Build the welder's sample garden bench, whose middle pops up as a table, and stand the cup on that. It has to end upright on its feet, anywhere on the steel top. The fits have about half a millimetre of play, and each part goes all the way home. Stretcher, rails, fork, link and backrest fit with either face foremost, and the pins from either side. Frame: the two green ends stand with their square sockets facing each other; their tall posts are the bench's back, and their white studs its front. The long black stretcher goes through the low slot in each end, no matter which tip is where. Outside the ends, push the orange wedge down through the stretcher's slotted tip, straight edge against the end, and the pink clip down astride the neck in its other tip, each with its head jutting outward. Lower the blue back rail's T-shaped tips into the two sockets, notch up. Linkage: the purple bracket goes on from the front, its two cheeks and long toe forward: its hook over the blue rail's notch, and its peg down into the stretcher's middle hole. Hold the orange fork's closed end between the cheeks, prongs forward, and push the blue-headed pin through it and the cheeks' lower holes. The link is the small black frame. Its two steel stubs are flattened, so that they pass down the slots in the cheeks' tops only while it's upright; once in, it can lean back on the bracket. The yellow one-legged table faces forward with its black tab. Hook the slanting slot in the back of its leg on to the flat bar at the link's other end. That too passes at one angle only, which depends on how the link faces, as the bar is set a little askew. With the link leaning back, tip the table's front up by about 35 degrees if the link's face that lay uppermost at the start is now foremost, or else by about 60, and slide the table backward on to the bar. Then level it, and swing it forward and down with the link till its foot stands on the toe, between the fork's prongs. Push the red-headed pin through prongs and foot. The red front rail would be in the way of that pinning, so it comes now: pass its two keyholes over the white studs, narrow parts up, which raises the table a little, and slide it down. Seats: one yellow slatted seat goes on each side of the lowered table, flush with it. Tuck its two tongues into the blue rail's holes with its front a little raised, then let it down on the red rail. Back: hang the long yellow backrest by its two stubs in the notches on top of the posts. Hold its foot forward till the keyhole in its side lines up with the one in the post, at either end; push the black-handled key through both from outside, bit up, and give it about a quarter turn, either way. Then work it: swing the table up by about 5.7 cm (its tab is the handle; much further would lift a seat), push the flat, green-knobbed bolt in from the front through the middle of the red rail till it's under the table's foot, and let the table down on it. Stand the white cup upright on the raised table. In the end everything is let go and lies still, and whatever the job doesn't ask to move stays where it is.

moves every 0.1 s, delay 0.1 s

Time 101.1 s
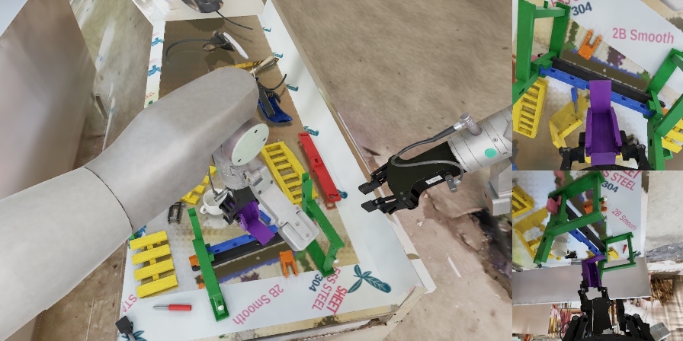C547 R543603333433574508491502400028e632567265 L494625342506597524428521434042e443556264

L520540483495521512490
L515541488496516509490
L507539493497509506490
L503534497499504503490
L498527501
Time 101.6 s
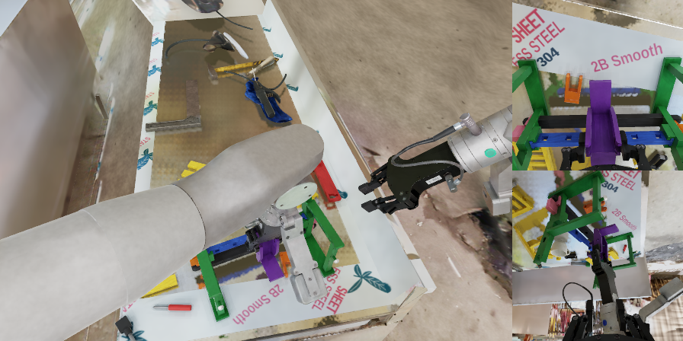C547 R543603333433574508491502400028e632567265 L505644335495598517408502462042e455558269

L498522501
L499513500
L499505499
hold
hold
